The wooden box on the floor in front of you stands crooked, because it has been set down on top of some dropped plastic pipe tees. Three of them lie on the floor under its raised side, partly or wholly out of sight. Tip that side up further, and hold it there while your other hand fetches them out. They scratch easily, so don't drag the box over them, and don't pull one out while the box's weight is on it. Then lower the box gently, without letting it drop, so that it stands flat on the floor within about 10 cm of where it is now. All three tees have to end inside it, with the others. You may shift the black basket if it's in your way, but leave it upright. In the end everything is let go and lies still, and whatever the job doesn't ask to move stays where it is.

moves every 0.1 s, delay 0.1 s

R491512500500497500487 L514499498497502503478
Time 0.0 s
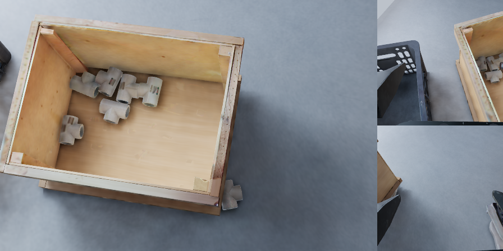C576 R599733298479557580596499526102e608680149 L402737325528561574593501464102e415711189

R482524500500493499487 L528497496493504506478
R478530500500492500490 L538495497492506507485
R478531500499491500500 L539496497492506507500
R478531500499491500500e517505513 L540506490489506509500e427391504
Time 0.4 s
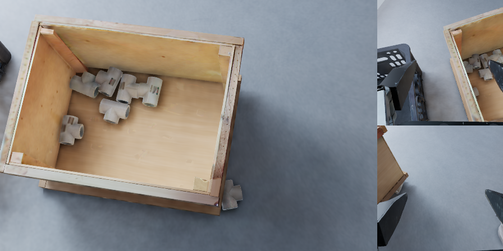C576 R592742298472557578594498535089e612681151 L412734326527567569592504460080e405700187

R487518500500495500500 L527509489492504506500e461432509
R487519499499495500500 L525507492494504505500
R482525501500492499500 L529503496493502505500
R478530500500491500500 L540500497493503505500e475440542
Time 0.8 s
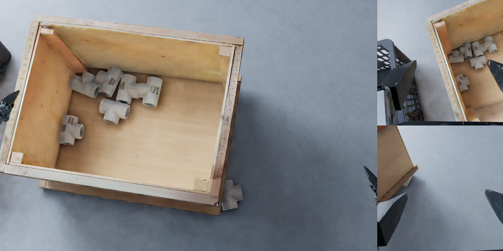C576 R585751298465557574590497544089e616683155 L424736324524577560590506456080e386671191

R487519499499495500500 L524502496495503504500
R487519500499494500500 L524503497496502503500
R481525501500491499500 L529504499495499503500
R478531500499490499500 L539503498494500504500
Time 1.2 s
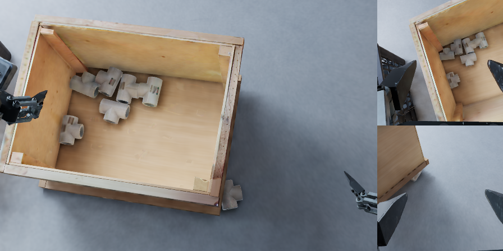C576 R578760298458558570584497553089e620686161 L435736324521582553589507455080e379655205

R486519500499494500500 L523502498496501503500
R487517501499493500500 L523504500497500501500
R482522501499489499500 L529507502497496501500
R480527501499488498500 L536507502497497502500
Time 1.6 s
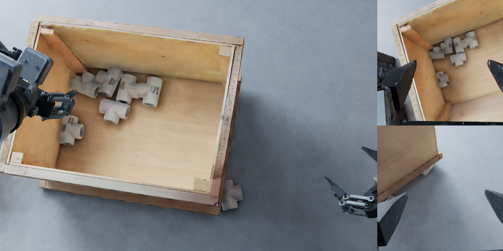C576 R571769297450559564577497563089e624690167 L447737325518585549590507456080e378646221

R489517501499493499500 L523506498497499501500
R490515500499493500500 L521506501497498500500
R487518500499490499500 L528507505497494500500
R485521501498488498500 L535508507497495500500e524475561
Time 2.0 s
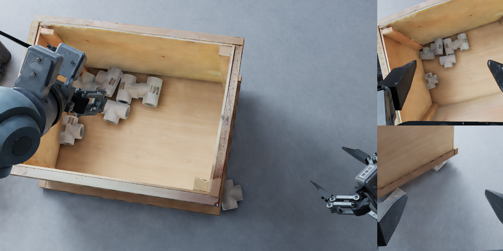C576 R565777297443560556568496573089e628695175 L458740326515588546592505461080e381638239

R491513501499493499500 L521506504e517482537
R492512501500493499500 L517505504498497501500
R489516499499490499500 L525507505497494500500
R488518502499488499500 L535507507497496500500
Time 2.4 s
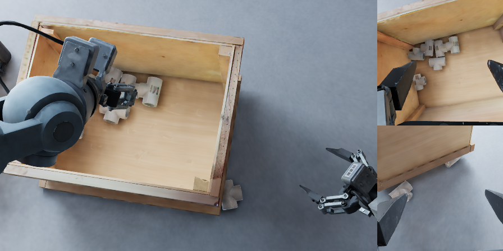C576 R560783297437562547558497582089e630698183 L469742328513589543594503467080e388632257

R493511502499493499500 L520505505498498500500
R494511501499493498500 L521504506498498499500
R490515499499490498500 L528506506496495499500
R489516501499488499500 L535506508496496499500
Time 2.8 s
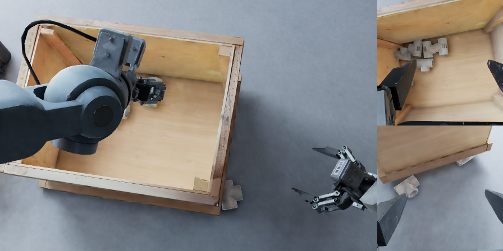C576 R556788297433564538546497589089e631702191 L480745329511591539596500471080e397630271

R494510501499493499500 L521503507498498499500
R495510502499493499500 L520504507497497499500
R491514499498490498500 L528506506495496499500
R490516502499489498500 L536505509496497499500
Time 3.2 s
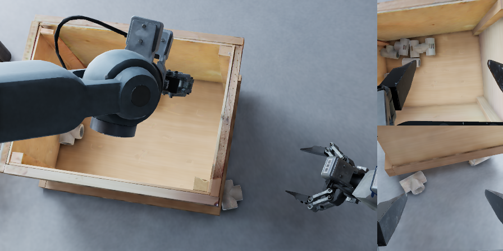C576 R552793297430566527534498594089e631705199 L491747331511593534597497476080e406631282

R492509501500493500500 L520503507498497500500
R493510500499493499500 L521503507497497499500
R492513499499491498500 L526505506495497499500
R491510502499491499500 L528504508496498499500
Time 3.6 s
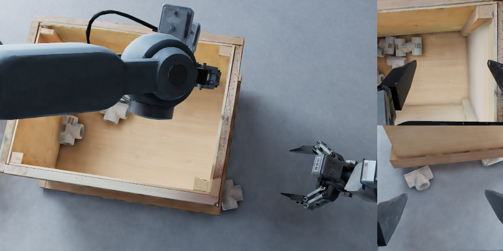C576 R549798296428567517522498598089e629709206 L502749333511595529598494480080e416633290

R494509501499493499500 L521504507497498499500e513517510
R497506502500496500500 L511502504e503518504
R496505500500497500500 L510502502499498499500
R496505499499496499500 L511502503498498499500
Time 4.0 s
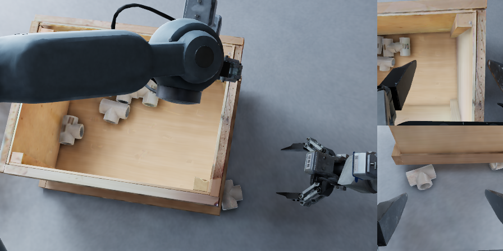C576 R547801297427568511513499599089e628712212 L509750335512596526598492482080e421638294

R496504500499496500500 L512502503
R497504502500497500500 L509501503e503516503
R498504500 L508501502499499500500e500519502
R497503499500498500500 L507502501
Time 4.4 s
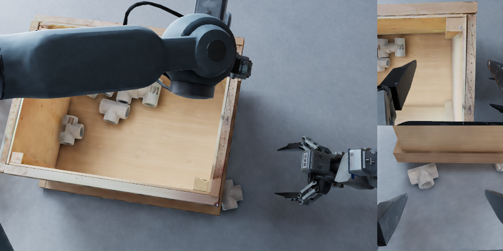C576 R545802297427569507509499600089e627713215 L513750336512596524598492484080e424641296

R498503500500497500500 L506501502498499499500
R498503501500497500500 L507502501
R498503501 L506501503e502513501
R498502500 L504501501e500512500
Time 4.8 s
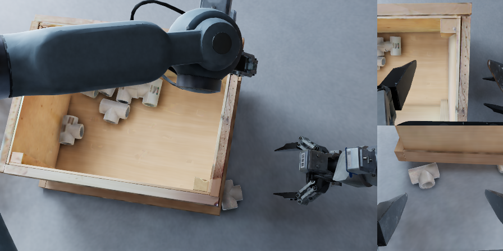C576 R545803297427569504505499600089e626714217 L516751336513597522598491485080e425644296

hold
hold
hold
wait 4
L504510499500500500475
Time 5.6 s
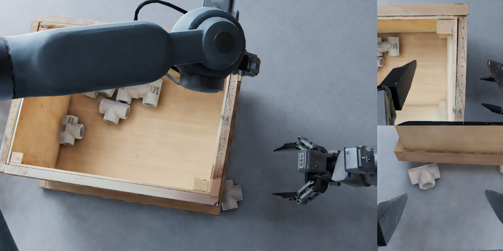C576 R544804297427569504505499600089e626714217 L516751336513597522598490485080e425647297

L509520499499499500475
L510526497499499500483
L506523498
L504519497
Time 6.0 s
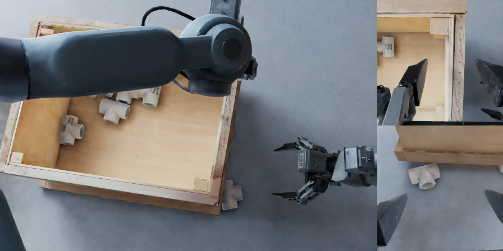C576 R544804297427569504505499600089e626714217 L519758336513597522599490486056e428651298

L505515498
L503510499
L502509499
L502509500
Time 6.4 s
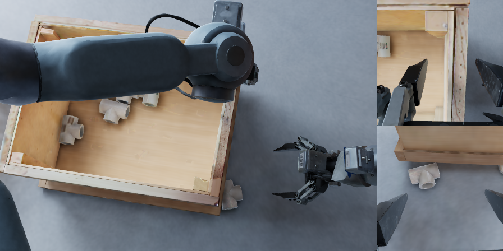C576 R544804297427569504505499600089e626714217 L520763336513597522599490486056e430654299

L502509498e507497503
L502508499e507496503
L501507500
L501507500
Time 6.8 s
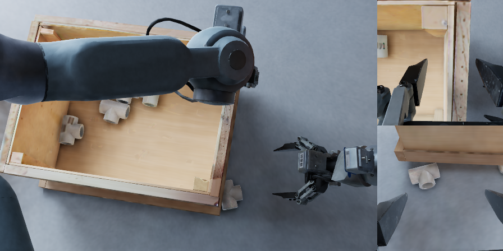C576 R544804297427569504505499600089e626714217 L521766336513597522599490486056e432654300

L501505499500500500460
L502503499500500500460
L502501500500500500460
L500501499500500501475
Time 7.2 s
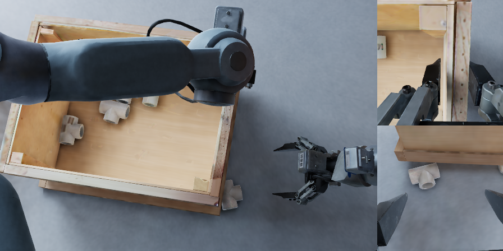C576 R544804297427569504505499600089e626714217 L521768336513597522598490486023e432654300

L498501500500500501481
L498501500500500501481
L498501500500500500481
L498501500
L498501500
L498501500
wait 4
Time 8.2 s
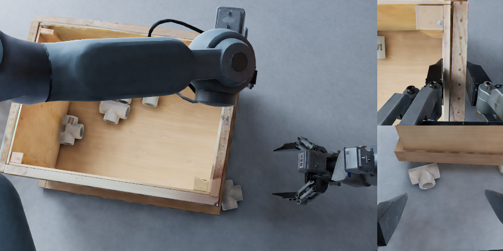C576 R544804297427569504505499600089e626714217 L522768336513597522598490485020e432654300

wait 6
L496497500
L494494501499500499490
L490489501499500497490
L489485502499500496490
L486482503499500495490
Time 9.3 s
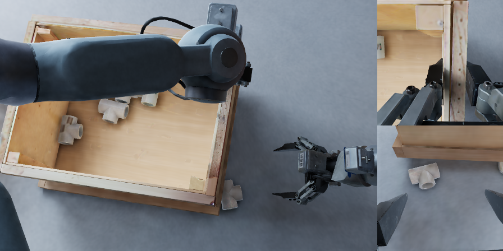C576 R544804297427569504505499600089e626714217 L520765336516596521598486485020e428652298

L484480503499500494490
L483480503499500494490
L484482503499500495490
L487486502500500496490
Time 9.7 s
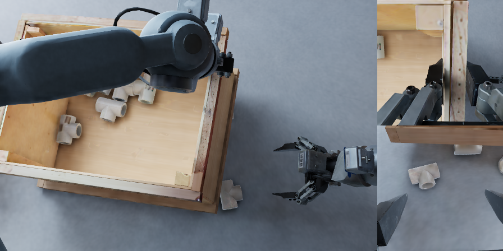C576 R544804297427569504505499600089e626714217 L514757337525595520596478486021e418649293

L489489502500500497490
L494494501
L497498500
hold
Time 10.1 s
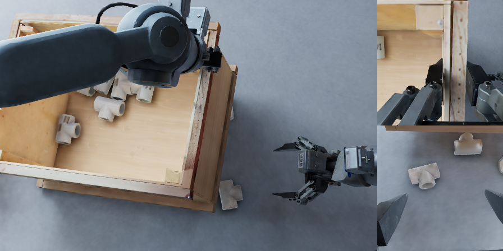C576 R544804297427569504505499600089e625714217 L511754337528594519596474486021e413647289

hold
R489508493500495498500
R479517487500490496500
R481512490499493498500
R483513493500494498500
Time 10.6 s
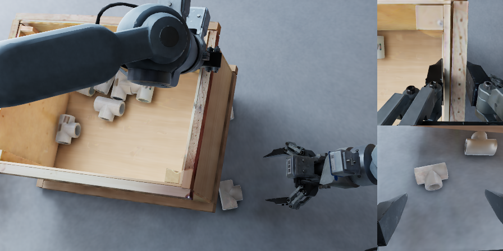C576 R539808293429571498497499600089e623716220 L511754337528594519596474486021e413647289

R480520491500493497500
R473521489500493498500
R477521491500495499500
R481519494500497499500
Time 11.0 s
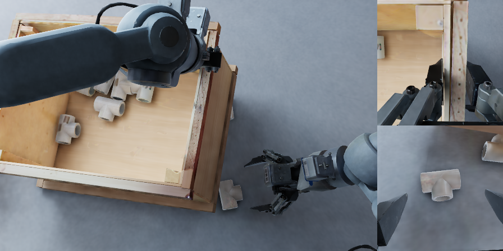C576 R531815290432573492487499599089e617720224 L511754337528594519596474486021e412647289

R485517495
R488513497500498499500
R493509498
R494507500
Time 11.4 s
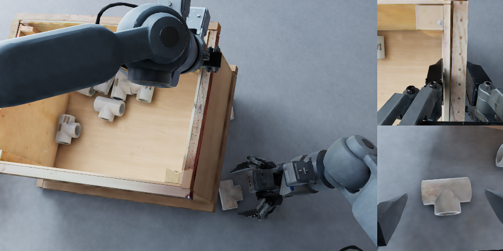C576 R524821287434574490484499599089e612723226 L511754337528594519596474486021e412647289

R494508499
R494507499
R495505499
R496505500
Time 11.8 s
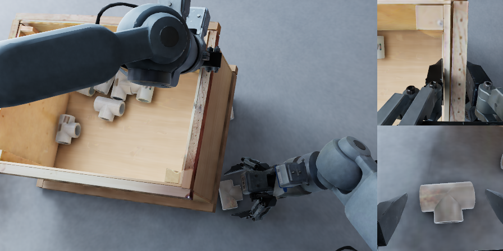C576 R522824287434574490484499599089e610724226 L511754337528594519596474486021e412647289

R496505500
R496505500
R497504500
R498502500500499500460
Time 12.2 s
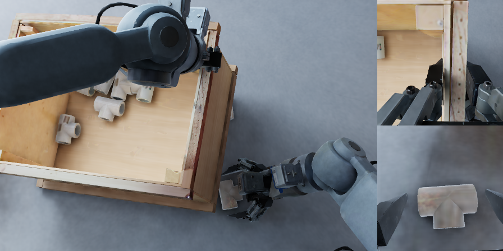C576 R520826287434574490484499599089e608725227 L511754337528594519596474486021e412647289

R500501500500500500460
R500500501500500500460
R500500500500500500460
R501500500500500500460
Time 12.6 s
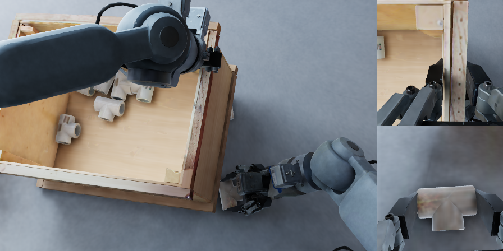C576 R520826287434574489483499599060e608725227 L511754337528594519596474486021e412647289

R501500500500500500460
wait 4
R508486506497505501490
R515473513495509502490
R522460520494513502490
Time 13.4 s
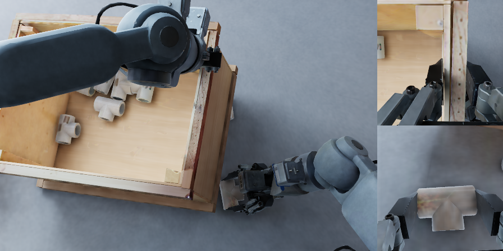C576 R522823288432573490487502599060e609724226 L511754337528594519596474486021e412647289

R522451521492515502490
R520446520493514503490
R517445519494514503490
R513444515494513503490
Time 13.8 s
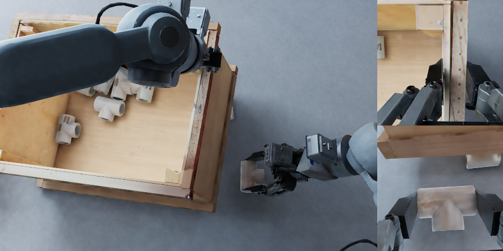C576 R531803296429570496508514599060e617720222 L511754337528594519596474486021e412647289

R509441512495512503490
R502439508496511503490
R498439505497510503490
R490440499498507503490
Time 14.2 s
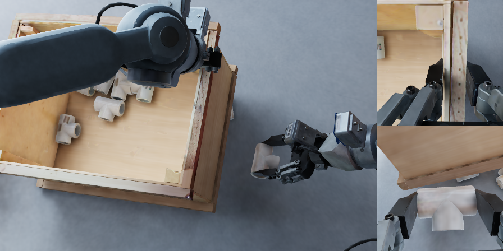C576 R534780300426567503525523594060e623716216 L511754337528594519596474486021e412647289

R485441496500506503490
R477444490502503503490
R473447486503501502490
R467449483504500502490
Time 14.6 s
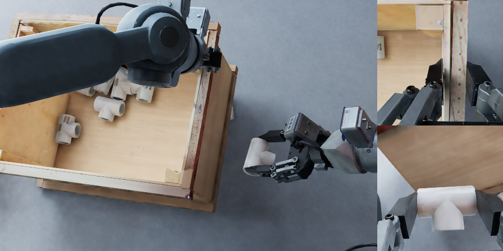C576 R527757298423564508531526591060e626712214 L511754337528594519596474486021e412647289

R466455479505498499490e556438543
R461460480505498498490e539446554
R458461483506498498490
R460472491507498497490
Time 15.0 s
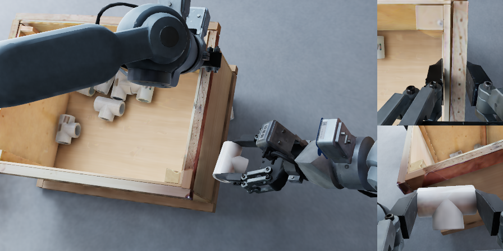C576 R513739292423563514533520592060e643692231 L511754337528594519596474486021e412647289

R463483497507498495490e495476566
R465488501506499495490e487479568
R477491500504499497490
R480500507504500496490
